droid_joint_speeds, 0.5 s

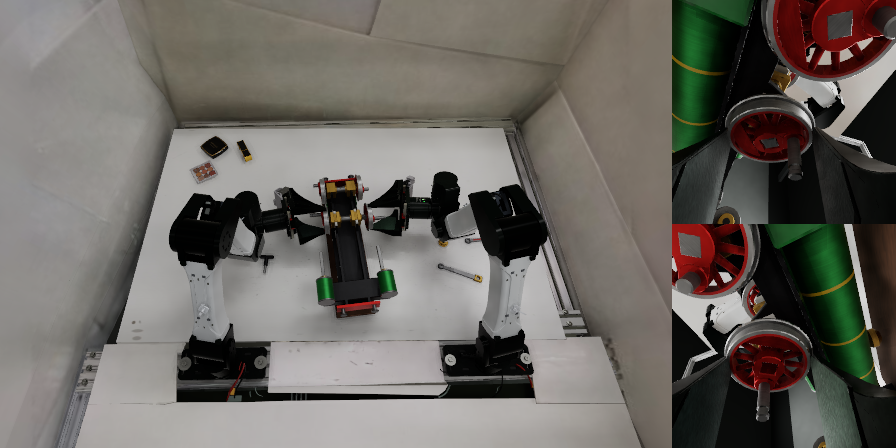R joints 12 121 50 56 -71 99, 341 -56 122, 10 99 -9, -40 -4 -92, 66. L joints -10 121 40 76 67 -108, 326 79 123, 22 -97 -4, 38 5 92, 66. Camera -178 44 953, 51 0 -86, -1 -100 0

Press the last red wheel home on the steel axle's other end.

[0.04, -0.01, -0.02, 0.04, 0.04, 0.03, 0.47, 0.00, 0.00, 0.00, 0.00, 0.00, 0.00, 0.46]
